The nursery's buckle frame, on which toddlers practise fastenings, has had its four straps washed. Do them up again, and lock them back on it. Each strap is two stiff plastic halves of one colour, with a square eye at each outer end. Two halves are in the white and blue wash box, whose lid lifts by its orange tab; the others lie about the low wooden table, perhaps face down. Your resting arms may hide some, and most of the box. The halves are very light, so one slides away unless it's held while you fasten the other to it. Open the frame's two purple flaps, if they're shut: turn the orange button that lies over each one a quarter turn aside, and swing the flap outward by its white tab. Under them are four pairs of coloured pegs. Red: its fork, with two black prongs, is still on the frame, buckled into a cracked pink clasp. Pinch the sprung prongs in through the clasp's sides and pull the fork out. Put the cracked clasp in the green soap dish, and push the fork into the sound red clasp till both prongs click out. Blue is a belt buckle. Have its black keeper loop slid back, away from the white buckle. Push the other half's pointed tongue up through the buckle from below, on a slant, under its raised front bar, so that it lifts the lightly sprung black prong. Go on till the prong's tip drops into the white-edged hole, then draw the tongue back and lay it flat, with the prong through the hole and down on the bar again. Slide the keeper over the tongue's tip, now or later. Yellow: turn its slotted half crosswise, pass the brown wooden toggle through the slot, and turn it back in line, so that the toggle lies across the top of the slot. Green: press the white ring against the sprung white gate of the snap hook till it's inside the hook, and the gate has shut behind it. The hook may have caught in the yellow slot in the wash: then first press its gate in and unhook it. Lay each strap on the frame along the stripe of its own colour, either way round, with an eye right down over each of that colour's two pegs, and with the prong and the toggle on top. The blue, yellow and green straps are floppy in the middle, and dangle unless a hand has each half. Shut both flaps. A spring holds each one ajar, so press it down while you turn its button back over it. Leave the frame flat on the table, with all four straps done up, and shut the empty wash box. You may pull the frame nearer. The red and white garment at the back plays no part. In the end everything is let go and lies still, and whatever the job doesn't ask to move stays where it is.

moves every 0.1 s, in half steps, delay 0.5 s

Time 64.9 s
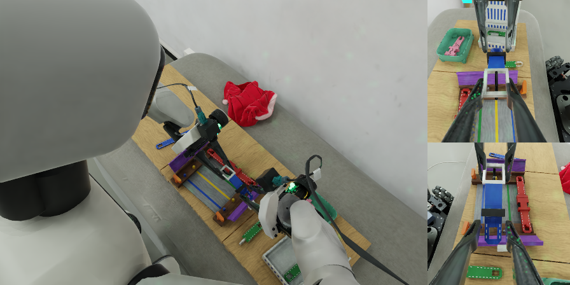C557 R519646321437549560569499572027e537602258 L510643329566542437431500428024e448599361

R501494499e504480507
R501492499e506478509
R501492499
R501494499
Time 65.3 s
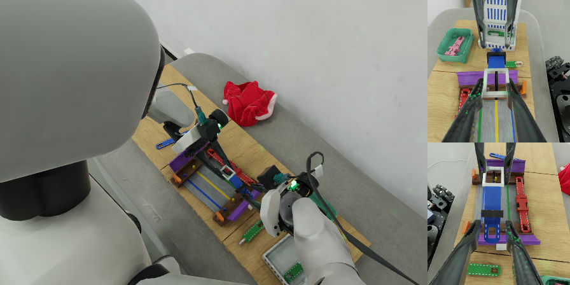C557 R519644321437550560569499573027e538600258 L510643329566542437431500428024e448599361

R501494499
R500494500
R500494500
R500494497e503482506
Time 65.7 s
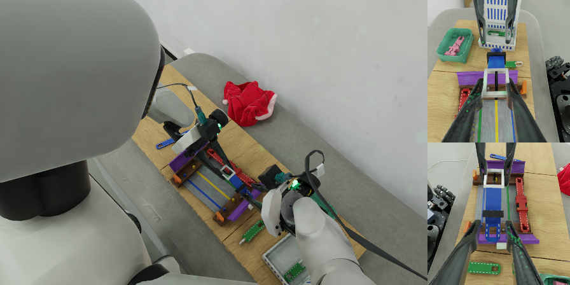C557 R519643321437550560569499573027e538598259 L510643329566542437431500428024e448599361

Re501484507
hold
hold
hold
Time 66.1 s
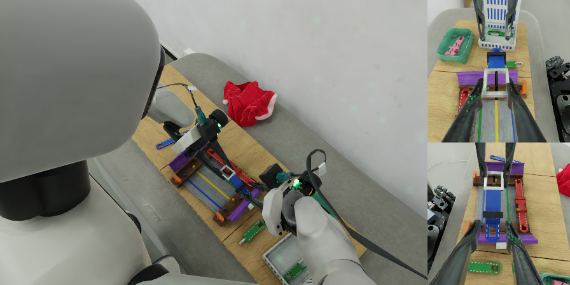C557 R520642321437550560569499573027e539597259 L510643329566542437431500428024e448599361

L500500500529518472490
L500500500560538444490
L503498500568542437490
L503498500566542436490
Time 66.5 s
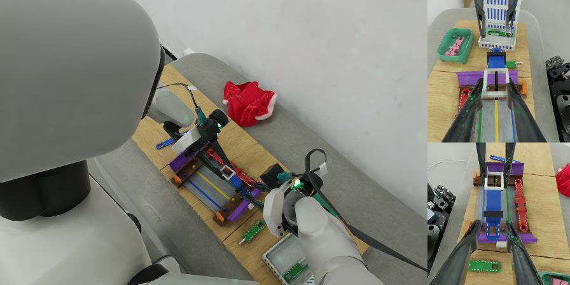C557 R520641320437550560569499573027e539595259 L510643329566542437431500428024e449599361

L501498499566544436490
L501498499566544439490
L501500499566544439490
L500500500566542436490
L500500500566542436490
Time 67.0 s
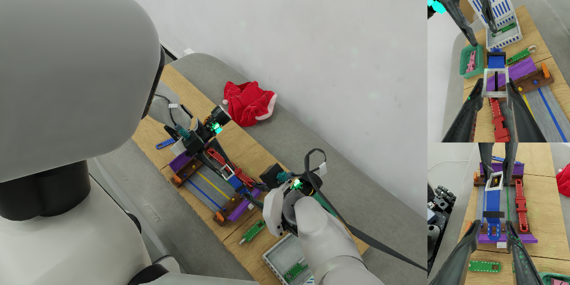C557 R520641320437550560569499573027e539595259 L510644329566542438427554459024e450597361

L500498497568544437490
L500498497568544437490e496502501
L501498499565542437490e487510507
L503500503568542432490
